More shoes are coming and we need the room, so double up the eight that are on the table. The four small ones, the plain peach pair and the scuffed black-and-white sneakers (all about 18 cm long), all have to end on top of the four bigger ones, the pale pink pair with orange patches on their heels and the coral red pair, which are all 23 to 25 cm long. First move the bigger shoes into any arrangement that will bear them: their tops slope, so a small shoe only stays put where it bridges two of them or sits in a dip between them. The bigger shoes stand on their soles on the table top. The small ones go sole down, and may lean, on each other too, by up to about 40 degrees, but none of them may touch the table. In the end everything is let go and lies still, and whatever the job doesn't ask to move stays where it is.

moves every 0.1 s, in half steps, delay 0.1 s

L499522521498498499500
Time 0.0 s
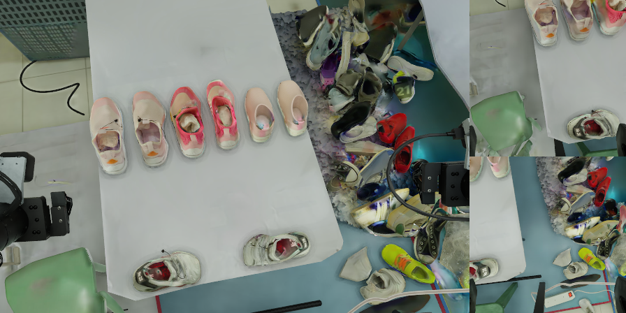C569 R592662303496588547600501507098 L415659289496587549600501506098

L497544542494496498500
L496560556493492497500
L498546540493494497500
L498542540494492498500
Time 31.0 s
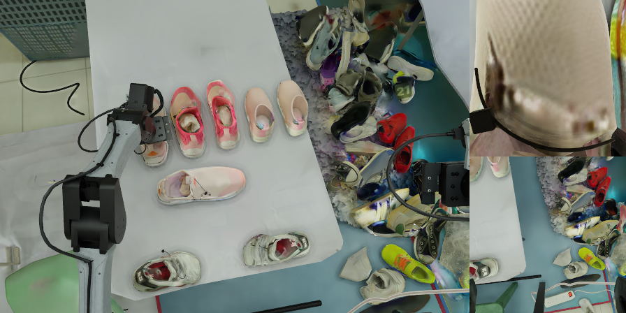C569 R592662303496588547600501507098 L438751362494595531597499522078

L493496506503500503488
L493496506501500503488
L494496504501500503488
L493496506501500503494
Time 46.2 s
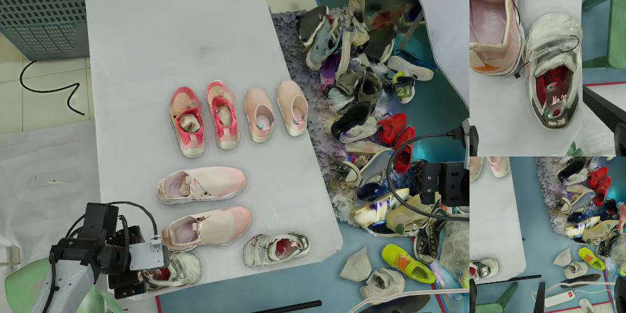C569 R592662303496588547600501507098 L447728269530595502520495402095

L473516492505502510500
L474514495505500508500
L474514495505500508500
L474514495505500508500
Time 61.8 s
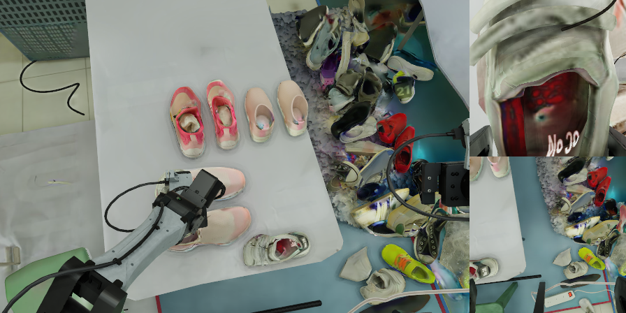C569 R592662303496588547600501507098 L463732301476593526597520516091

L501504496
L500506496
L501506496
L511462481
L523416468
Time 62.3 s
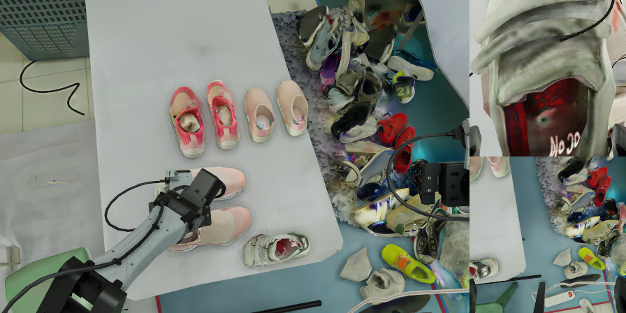C569 R592662303496588547600501507098 L463731301475594526597521516092

L533378470501502496500
L539362482506504489500
L545404489500518487500
L550450487492532486500
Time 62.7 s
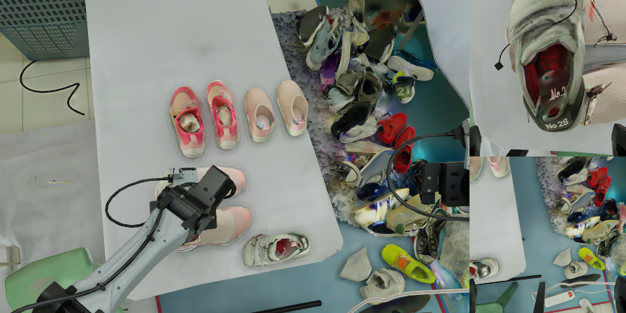C569 R592662303496588547600501507098 L469710298477594527597520512092

L555486478483544489500
L560498471479552488500
L564504471479556488500
L564508471479558488500
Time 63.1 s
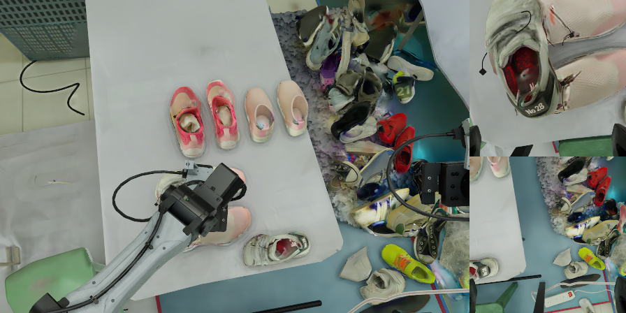C569 R592662303496588547600501507098 L477707296487596526598516491092

L564510471479560488500
L564514471479560488500
L566518471481560489500
L568518472483562487500
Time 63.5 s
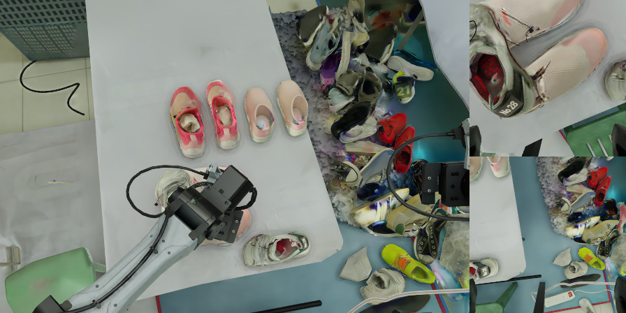C569 R592662303496588547600501507098 L485706294497597523594511467092

L570516473486562486500
L570514473489562485500
L570514473489562483500
L570516473489562483500
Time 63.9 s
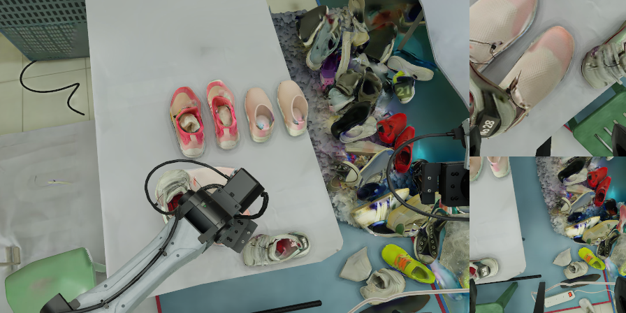C569 R592662303496588547600501507098 L495706291509598520579505439092

L570518473491562484500
L571520471494562483500
L569524468496562483505
L568528468496562483505
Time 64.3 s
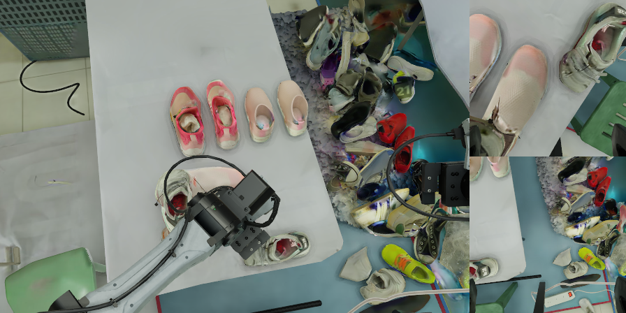C569 R592662303496588547600501507098 L505707290521596517560501420094

L565544464496562483500
L563556464497562484500
L552580458496560488500
L539602453494554493500
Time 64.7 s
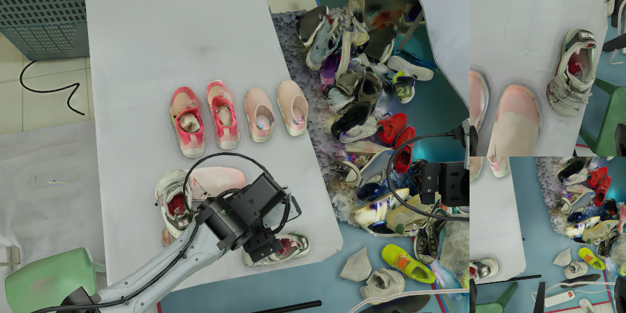C569 R592662303496588547600501507098 L517709290536592516537502407096

L526604452491546497500
L512596456489534500500
L504584461487526500500
L499578463487520500500
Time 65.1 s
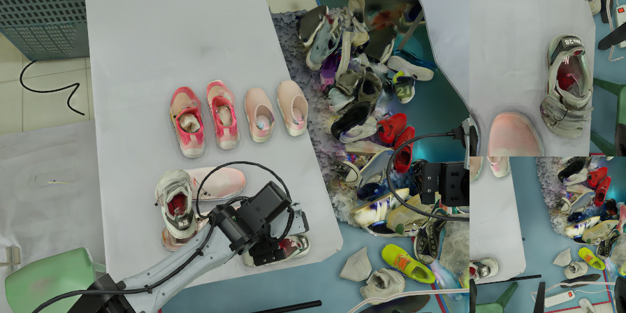C569 R592662303496588547600501507098 L522721288540591513522504402096

L494572464487516500500
L492566463487514501500
L492558465487512501500
L494556466487512501500
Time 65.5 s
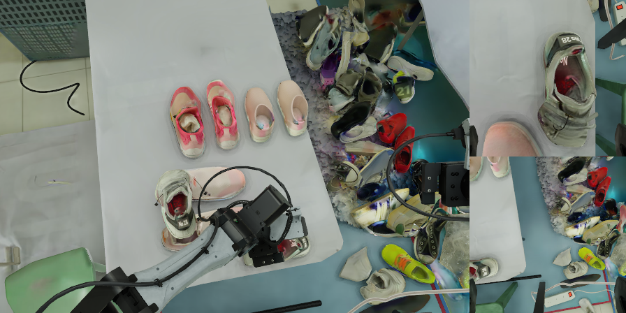C569 R592662303496588547600501507098 L522726288541591512519504402096

L494554466487510501500
L492554465487510501500
L492554465487510501500
L490550464487510501500
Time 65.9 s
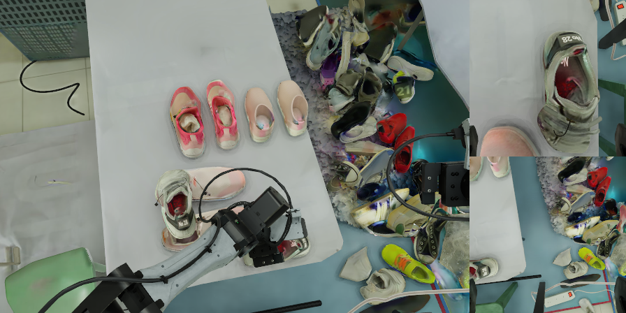C569 R592662303496588547600501507098 L523729288541590512518505402096

L490544464486510503500
L490538464486510503500
L492536465487510501500
L492534465487510501500
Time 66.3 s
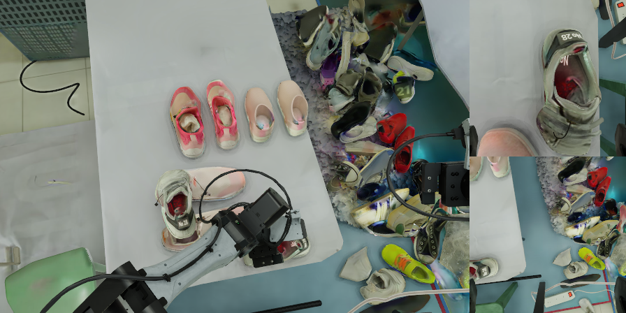C569 R592662303496588547600501507098 L523730287541590511517505402096

L492534465487508501500
L492534465487508501500
L491534467487508501500
L489534466487508501500
L489534466487508501500
L489534466487508501500
L489534466487508501500
L489534466487508501500
L493526474489508500500
L497516484494506500500
L501506492
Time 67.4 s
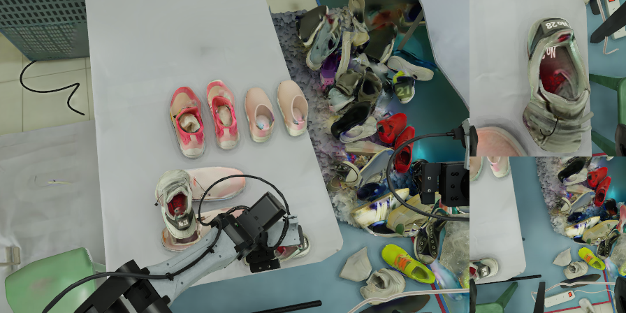C569 R592662303496588547600501507098 L521734284541591506514500401096

L501504496
L500504496
L500504496
L500504496
L500504496
L500504496
L500504496
L499504497
hold
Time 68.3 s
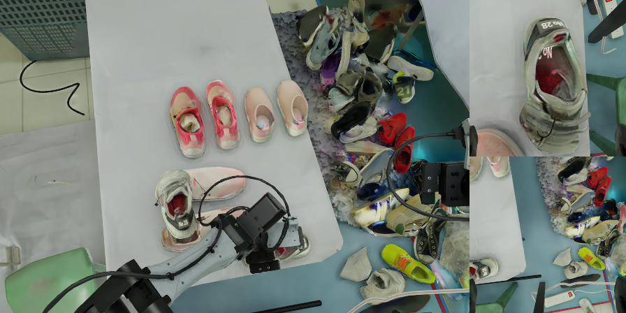C569 R592662303496588547600501507098 L522734283541591505514499401096

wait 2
L513528499
L529554498
L534576495
L530574499497496503500
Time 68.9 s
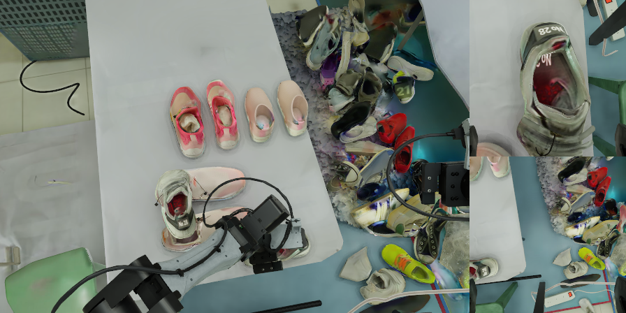C569 R592662303496588547600501507098 L525742283541591504511499401096

L523544507499494502500
L525528514501492498500
L533516521504494495500
L535516521504494495500
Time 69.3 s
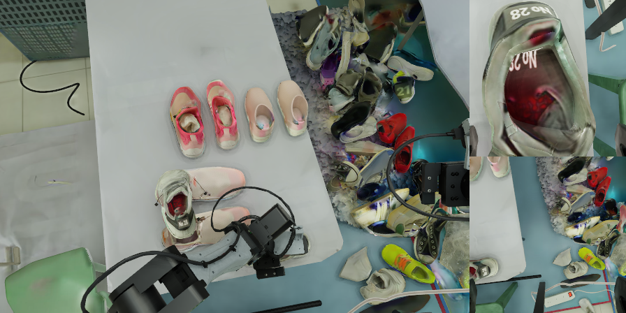C569 R592662303496588547600501507098 L527752281540592502511497401096

L531512520505494498500
L529506519505494498500
L528500523506494496500
L525498524506494496500
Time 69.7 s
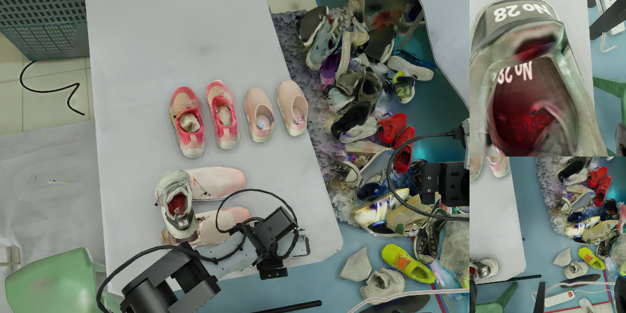C569 R592662303496588547600501507098 L529757281539592501511496401096

L523500524506494496500
L523500524506494496500
L524500522506494496500
L522494521505494498500
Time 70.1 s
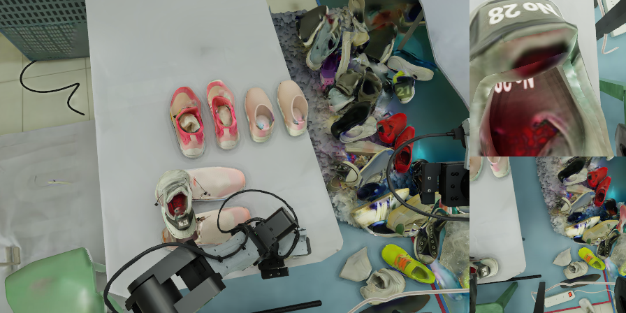C569 R592662303496588547600501507098 L530760281540592501511496401096

L520488520505494498500
L519484522506494496500
L518484522505494498491
L516486521505494498491
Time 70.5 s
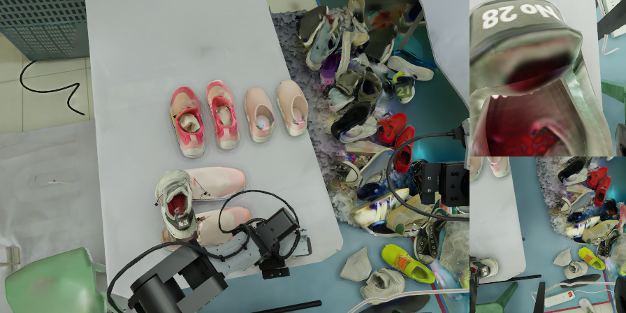C569 R592662303496588547600501507098 L531760281540592501511496401092

L516484521505494498482
L516486519505496498482
L517486517503496497482
L518484515504496495482
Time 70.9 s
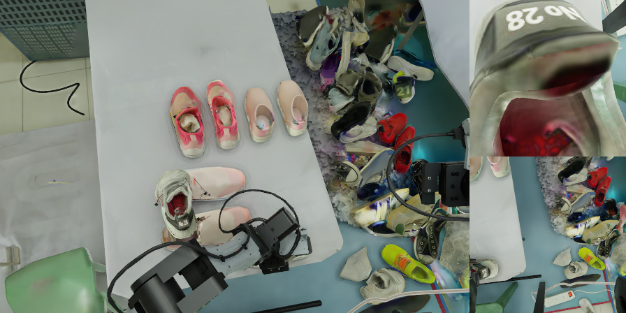C569 R592662303496588547600501507098 L531760282539592503512498401076

L518484515504496495482
L516484514503496497491
L516486514503496497491
L518484515504496495491
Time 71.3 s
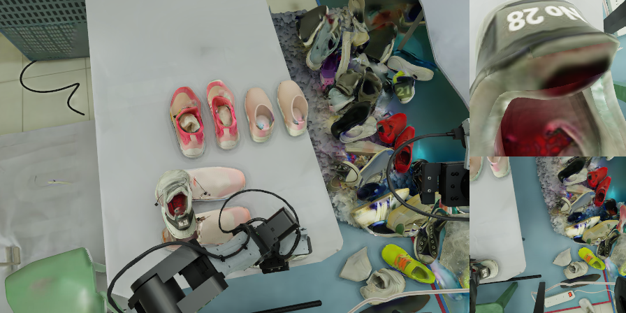C569 R592662303496588547600501507098 L530760282539592503512498401075

L518484515504496495490
L516484514503496497490
L516486514503496497490
L518484515504496495490
L518484515504496495490
L516484514503496497490
L516484514503496497490
L518484515504496495490
L518484515504496495490
L516484514503496497490
L516484514503496497490
L518484515504496495490
L516484514504496495490
L516484514503496497490
L516486514501496496490
L518484515504496495490
L518484515504496495490
L516484514503496497490
L516484514501496496490
L518484515504496495490
L518484515504496495490
L516486514501496496490
L516484514501496496490
L518484515504496495490
L512436519503490499490
L505388526501484503490
L497362542502470507490
L502344565509458505490
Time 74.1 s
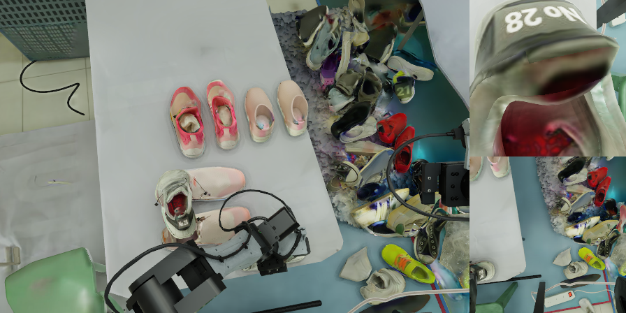C569 R592662303496588547600501507098 L526758279530595498515493401074

L525362576518464492490
L519378580520460492490
L497396578515454501490
L483406581514446507490
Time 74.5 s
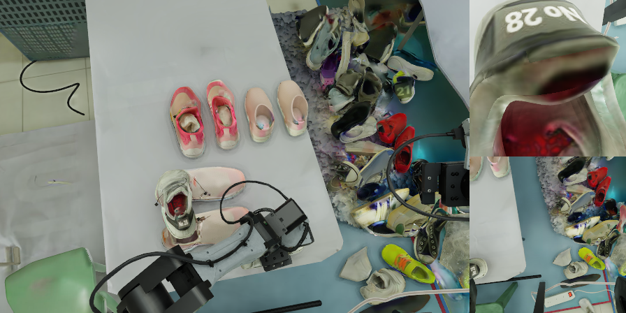C569 R592662303496588547600501507098 L524747283521598501532494405074

L482410589519440507490
L479422590523438507490
L474434586522438508490
L469444582524438511490
